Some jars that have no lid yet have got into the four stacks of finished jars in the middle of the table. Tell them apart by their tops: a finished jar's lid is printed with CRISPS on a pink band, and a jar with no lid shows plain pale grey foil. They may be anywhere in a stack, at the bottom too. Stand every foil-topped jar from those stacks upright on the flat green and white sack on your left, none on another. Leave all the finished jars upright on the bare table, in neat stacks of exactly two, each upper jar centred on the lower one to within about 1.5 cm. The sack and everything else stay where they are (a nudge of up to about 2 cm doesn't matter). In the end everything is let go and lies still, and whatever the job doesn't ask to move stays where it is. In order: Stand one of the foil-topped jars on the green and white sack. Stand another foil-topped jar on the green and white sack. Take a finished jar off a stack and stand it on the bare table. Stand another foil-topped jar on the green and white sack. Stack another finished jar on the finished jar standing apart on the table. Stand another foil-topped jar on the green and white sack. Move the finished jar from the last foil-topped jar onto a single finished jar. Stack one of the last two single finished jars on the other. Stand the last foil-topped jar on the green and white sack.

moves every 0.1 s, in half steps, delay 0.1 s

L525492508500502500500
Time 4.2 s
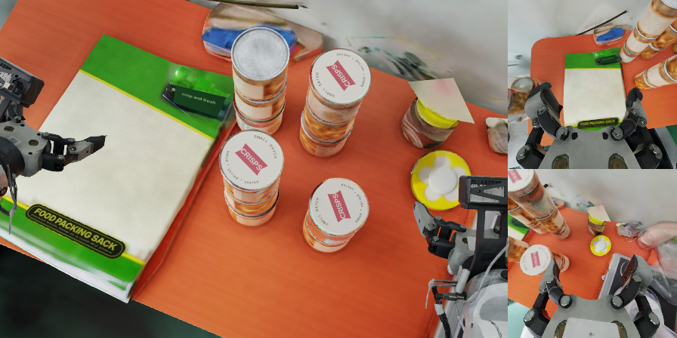C573 R571708303501556583600501498121e566704180 L436707333541558571588496452120e410698215

L548486517500504500500
L588472530500518500500
L613466538499528502500
L625458545500538506500
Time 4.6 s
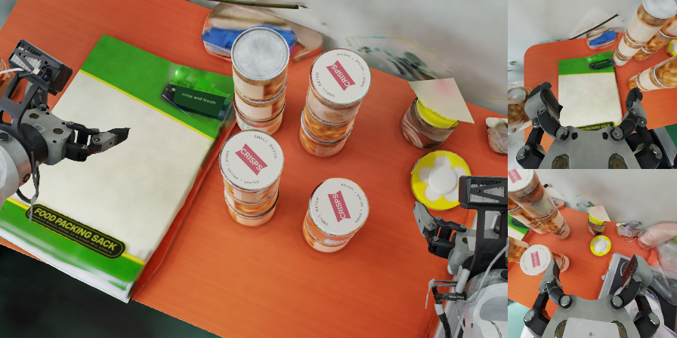C573 R571708303501556583600501498121e566704180 L448705336546559566584496446120e412698223

L629458546500544506500
L627458547500542506500e504456625
L627458545500540508500e510444621
L622466542500530508500
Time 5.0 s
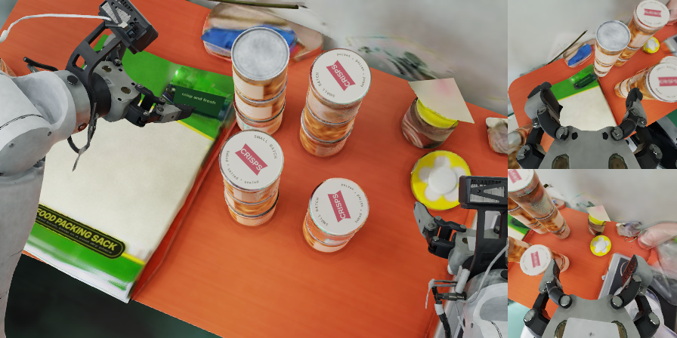C573 R571708303501556583600501498121e566704180 L474697345561562550564498424120e415692245

L621470538500522506500
L599478525500512502500
L575484518e526474539
L537494509e505484519
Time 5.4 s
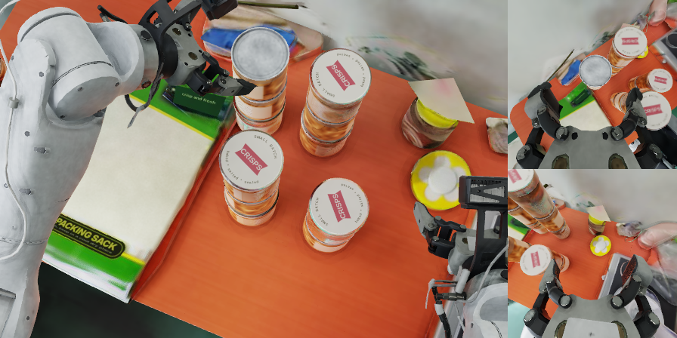C573 R571708303501556583600501498121e566704180 L495692351565564542554500416120e423685260

L511498503
hold
hold
hold
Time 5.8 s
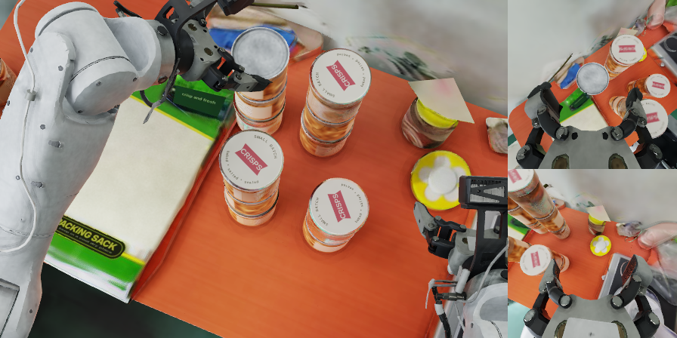C573 R571708303501556583600501498121e566704180 L498692352565564541554500416120e424683262

L505518503
L512536507
L521566509
L527584510
L524584506
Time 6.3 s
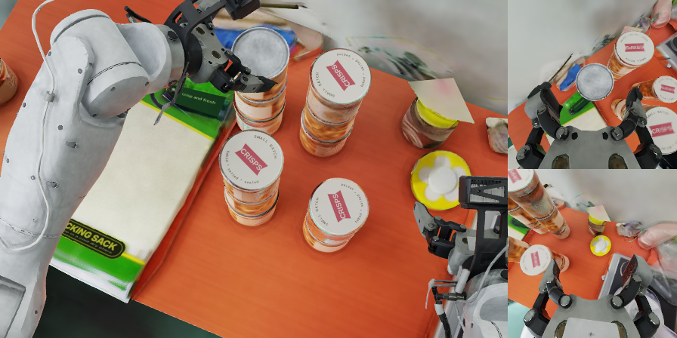C573 R571708303501556583600501498121e566704180 L500700355565563543555501416120e425684261

L522570505
L517550504
L513536501
L508516500498500500460
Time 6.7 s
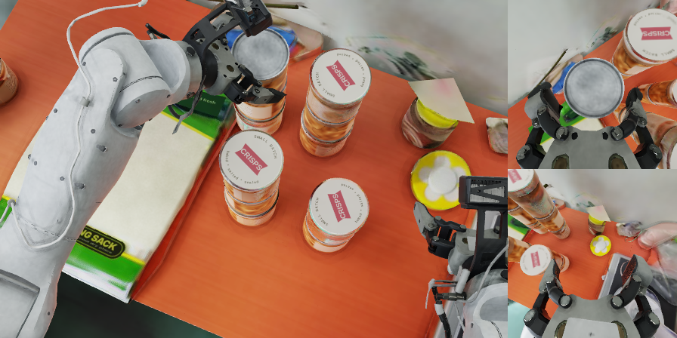C573 R571708303501556583600501498121e566704180 L503712356565564542555500416120e427685260

L506504499500500500460
L504498499500500500461
L502500500500500500480
L502500500500502500481
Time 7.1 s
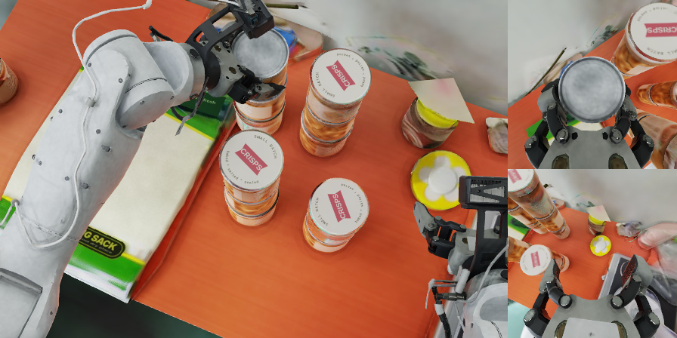C573 R571708303501556583600501498121e566704180 L504714356564564542555500416090e428685260

L504500499500502500481
hold
hold
hold
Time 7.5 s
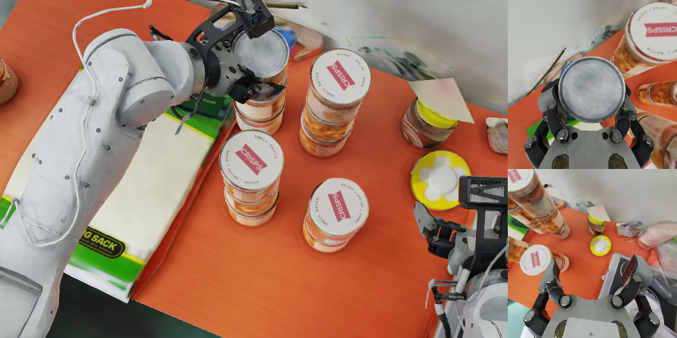C573 R571708303501556583600501498121e566704180 L504714356564564541554500416090e427685261

hold
L484482504
L467466508
L422458528502494500490
L392462537502488500490
L372494540502482500490
